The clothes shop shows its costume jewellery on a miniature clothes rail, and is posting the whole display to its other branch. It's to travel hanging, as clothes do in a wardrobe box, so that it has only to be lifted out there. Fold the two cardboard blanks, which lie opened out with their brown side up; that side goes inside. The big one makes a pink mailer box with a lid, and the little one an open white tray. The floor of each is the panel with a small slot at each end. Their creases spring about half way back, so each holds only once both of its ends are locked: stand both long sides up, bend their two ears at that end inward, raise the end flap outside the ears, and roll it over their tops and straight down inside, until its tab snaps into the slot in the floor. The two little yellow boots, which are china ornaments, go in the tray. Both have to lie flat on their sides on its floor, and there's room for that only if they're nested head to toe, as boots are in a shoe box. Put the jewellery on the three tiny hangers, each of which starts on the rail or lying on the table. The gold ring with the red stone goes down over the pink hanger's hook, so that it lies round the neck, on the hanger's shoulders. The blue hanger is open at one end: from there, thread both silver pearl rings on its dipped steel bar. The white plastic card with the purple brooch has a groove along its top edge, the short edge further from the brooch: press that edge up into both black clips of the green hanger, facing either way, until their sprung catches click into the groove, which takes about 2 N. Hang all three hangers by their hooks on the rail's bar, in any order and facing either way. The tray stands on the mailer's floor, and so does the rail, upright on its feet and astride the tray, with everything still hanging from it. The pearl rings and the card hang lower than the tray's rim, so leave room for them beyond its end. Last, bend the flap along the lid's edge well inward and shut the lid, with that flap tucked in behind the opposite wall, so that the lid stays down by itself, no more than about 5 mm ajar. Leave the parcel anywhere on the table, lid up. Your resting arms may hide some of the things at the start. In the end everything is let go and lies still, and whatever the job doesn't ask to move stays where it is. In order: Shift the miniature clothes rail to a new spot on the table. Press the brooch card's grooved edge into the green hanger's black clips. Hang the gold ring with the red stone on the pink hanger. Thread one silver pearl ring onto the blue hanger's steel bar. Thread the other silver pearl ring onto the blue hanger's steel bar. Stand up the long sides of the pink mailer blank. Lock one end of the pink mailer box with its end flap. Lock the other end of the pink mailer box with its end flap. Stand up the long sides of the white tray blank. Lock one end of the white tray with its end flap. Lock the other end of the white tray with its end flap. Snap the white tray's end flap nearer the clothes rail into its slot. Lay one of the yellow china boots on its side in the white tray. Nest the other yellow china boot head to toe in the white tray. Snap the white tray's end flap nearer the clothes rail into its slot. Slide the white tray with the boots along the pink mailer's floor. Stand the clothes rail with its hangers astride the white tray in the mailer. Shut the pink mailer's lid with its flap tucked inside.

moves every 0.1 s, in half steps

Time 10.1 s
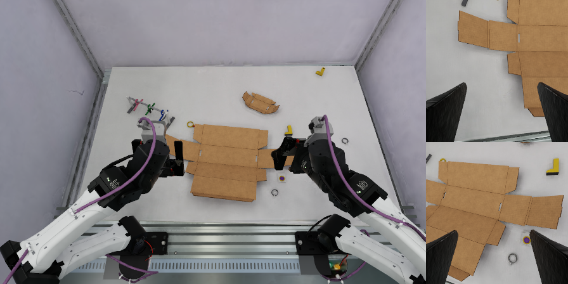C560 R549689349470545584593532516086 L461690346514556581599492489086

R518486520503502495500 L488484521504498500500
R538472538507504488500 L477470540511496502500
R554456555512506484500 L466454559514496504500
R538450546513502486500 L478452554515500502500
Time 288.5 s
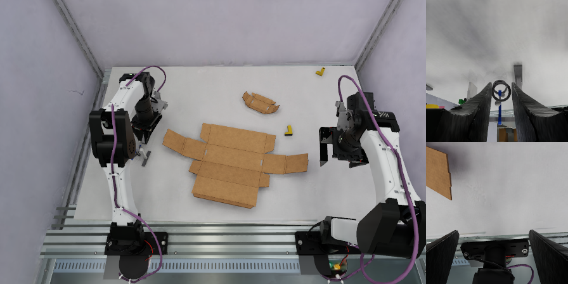C560 R589704345501597522600501491084 L428729382493599486592501461023

L493504492500508500490
L491506488500508500490
L490504489
L490504489
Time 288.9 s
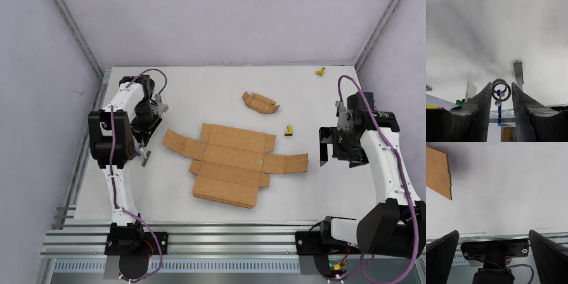C560 R589704345501597522600501491084 L428730380493599486590500457023

L488506488
L486506487
L484508488
L485506494
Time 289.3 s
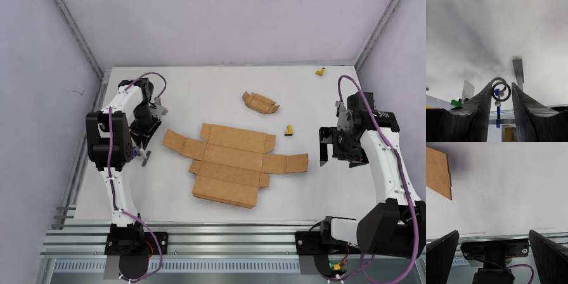C560 R589704345501597522600501491084 L427731377493599486590500457023

L487504495
L488506493
L488504493
L488508493
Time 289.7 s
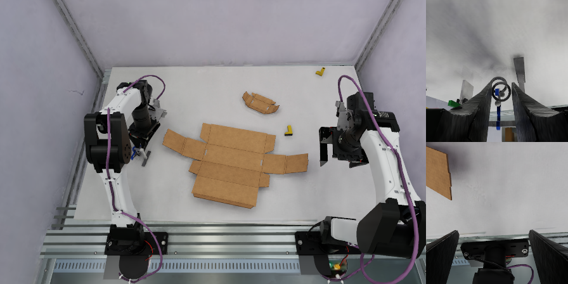C560 R589704345501597522600501491084 L426732375493599486590500457023

L489512496
L490514497
L491510499
L493504505
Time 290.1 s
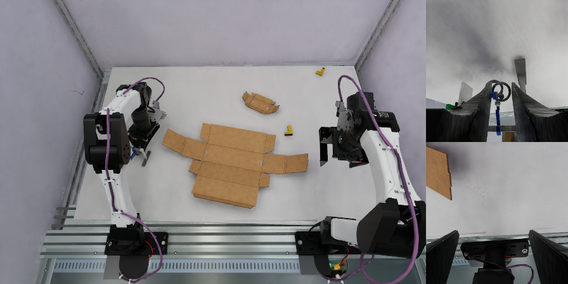C560 R589704345501597522600501491084 L425733374493599486590500456023

L493502505
L494502503
L494502503
L495502501
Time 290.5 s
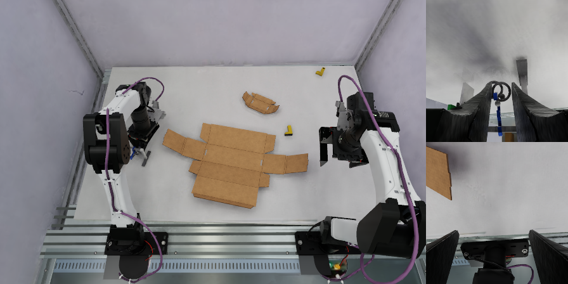C560 R589704345501597522600501491084 L425733375493599487590500457023

L495502501
L499502502
hold
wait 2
L502500501500500500514
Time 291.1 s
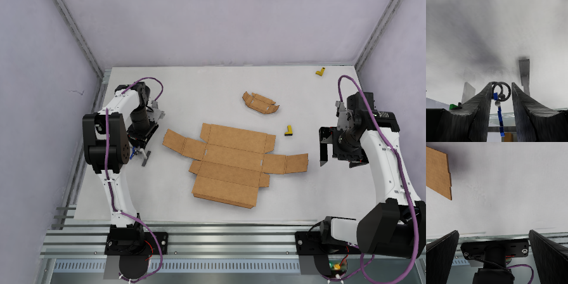C560 R589704345501597522600501491084 L424733375493599487590501457023

L500500500500500500508
L500500500500500500507
hold
hold
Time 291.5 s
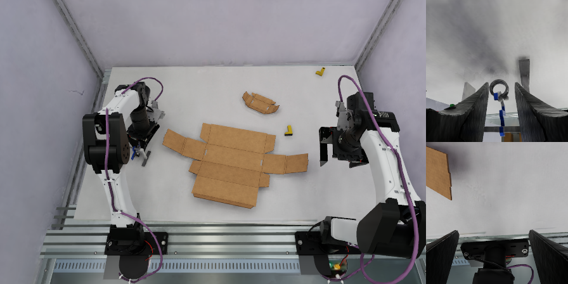C560 R589704345501597522600501491084 L424733375493599487590501457031

hold
hold
hold
hold
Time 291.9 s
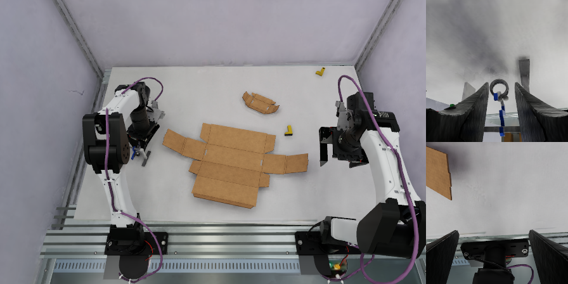C560 R589704345501597522600501491084 L424733375493599487590501457031

hold
hold
hold
hold
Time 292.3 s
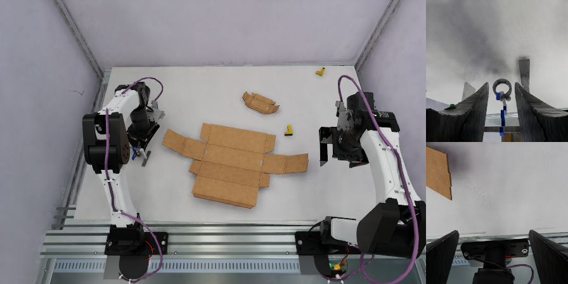C560 R589704345501597522600501491084 L424733375493599487590501457031

hold
L507494511
L512486523
L517478535
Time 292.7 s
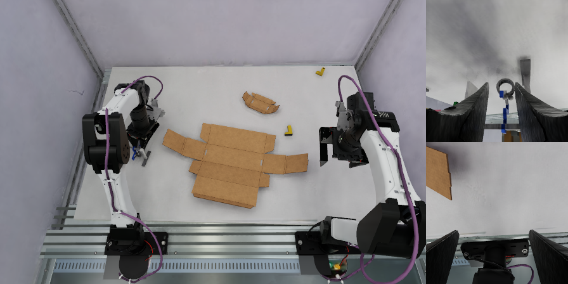C560 R589704345501597522600501491084 L424731377493599489590502457031

L521476535
L523484525491500499500
L528486516487500499500
L525494505487498499500
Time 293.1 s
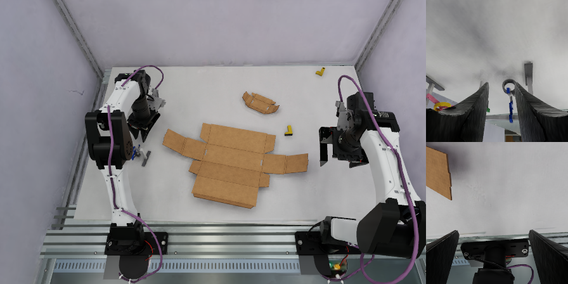C560 R589704345501597522600501491084 L425728385493599492590503457031

L520498493487498499500
L515504483488496500500
L512506484488496500500
L513506489491498499500
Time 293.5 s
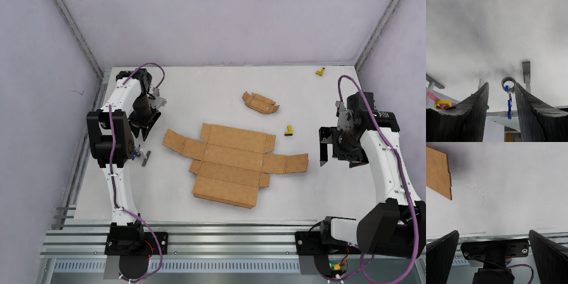C560 R589704345501597522600501491084 L426727385493599490590502457031

L512508491491498499500
L511506493493498500500
L509504496
L504502498
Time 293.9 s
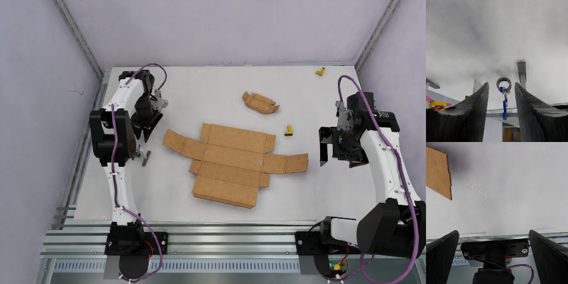C560 R589704345501597522600501491084 L427728383493599486590501457031

L502498501
hold
hold
hold
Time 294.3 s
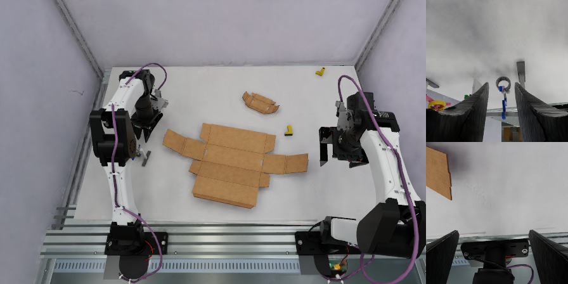C560 R589704345501597522600501491084 L428728384493599486591501458031

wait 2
R477494512505474507500 L500466500
R452488523513446514500 L501430498
R429482535520422521500 L514394487513500494508
R415476543524406526500 L526376471522500490508
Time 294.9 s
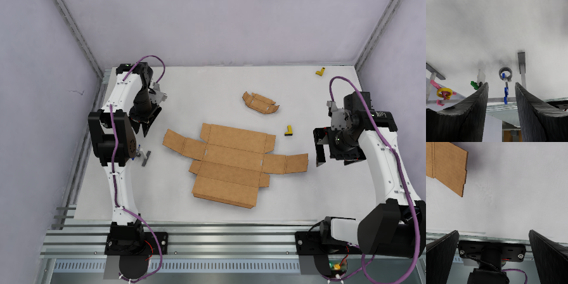C560 R584704346491597524599507510084 L428720385493599490591502458034

R410476547528400528500 L545364447533498482515
R406478549530398532500 L560344440548498477509
R402496549535398532500 L567340437556498472510
R399508545541400533500 L569348445558498469500
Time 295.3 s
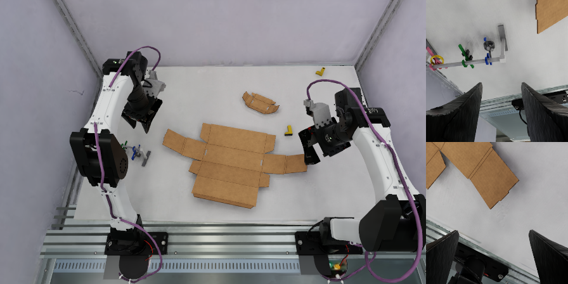C560 R572703351467591526584515553084 L435696376501599512591504458048

R396524543547400534500 L550406466540498475500
R394542535547402534500 L531458490522498483500
R393550532550402534500 L518502506509498489500
R394550535553402536500 L513518514501500494500
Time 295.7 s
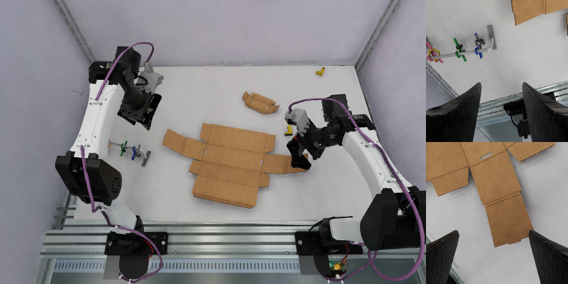C560 R559710355445580522551513585084 L439685372508597524591502459049

R414556533545422531500 L511516513
R432562530536444526500 L508512514503500495500
R453570521524464519500 L506510513
R466574515517478515500 L504506509
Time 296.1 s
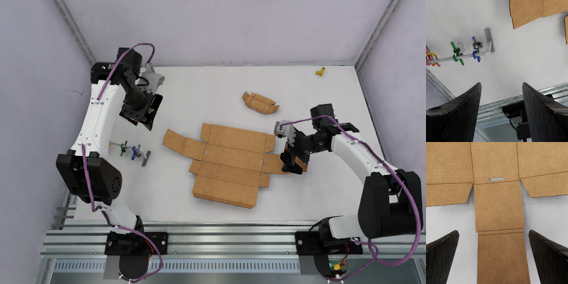C560 R552722357434573516528505596084 L440687373510597524591501459049

R476550514514484513500 L503502506
R479524513512488512500
R479500513510490511500
R480494507508492510500
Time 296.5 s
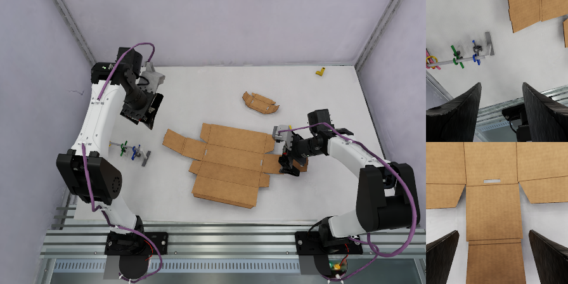C560 R551727359432572517526501597084 L441687374511596525591500459049

R482496499504492509500
R484498495500492507500
R485498494499494506500
R490500494498494503500
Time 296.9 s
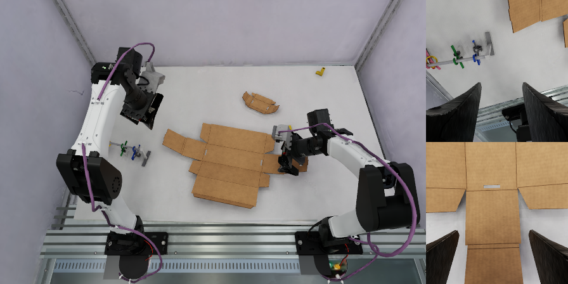C560 R550726359430569517523500597084 L441687374511596525591500459049

R493502496
hold
hold
hold
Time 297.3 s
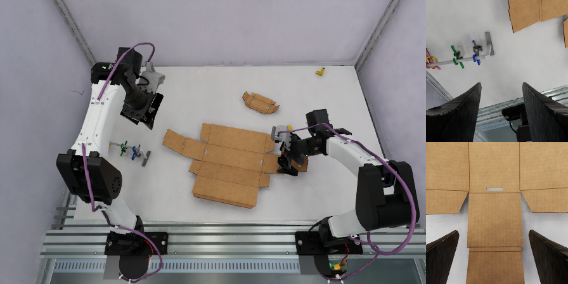C560 R549726359429569515522501598084 L441687374511596525591500459049

hold
R503504499
R505510499
R505512499
R505516499
R508520498500500500500
R507516500
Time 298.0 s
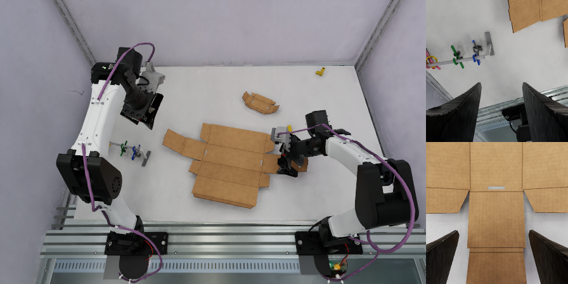C560 R549728358429569514521502598084 L441687374511596525591500459049

R506512501
R505506503
R505504503
R506504501
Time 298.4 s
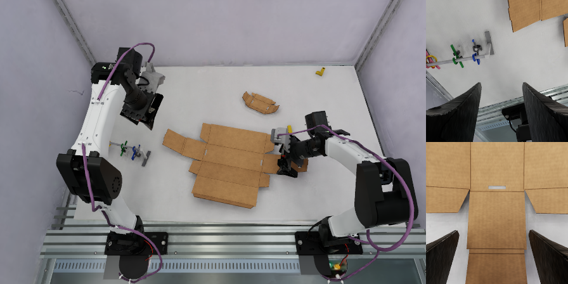C560 R549729358429569514520501598084 L441687374511596525591500459049

R506504501
R506504501
R503502502
hold
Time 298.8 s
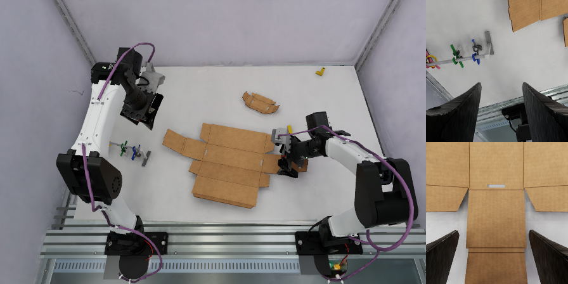C560 R550729358429569514521501598084 L441687373511596525591500459049

hold
hold
R500508500
R502514501
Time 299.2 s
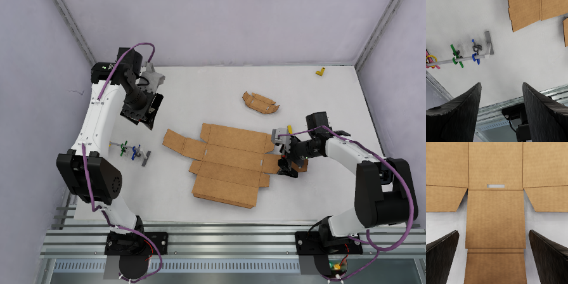C560 R550730358429569515521501598084 L441687373511596525591500459049

R500520500
R502520501
R501518503
R500516504
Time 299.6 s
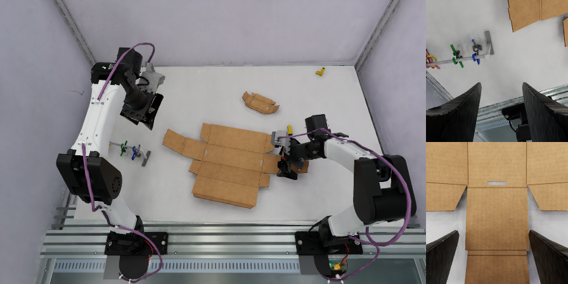C560 R550733358429569514521502598084 L441687373511596525591500459049

R500512504
R500508504
R500502504
hold
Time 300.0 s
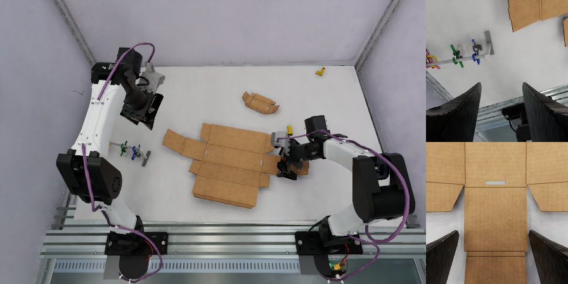C560 R550734358429569514521501598084 L441687373511596525591500459049

hold
hold
hold
R500500500500498500476
R500500500500498500476
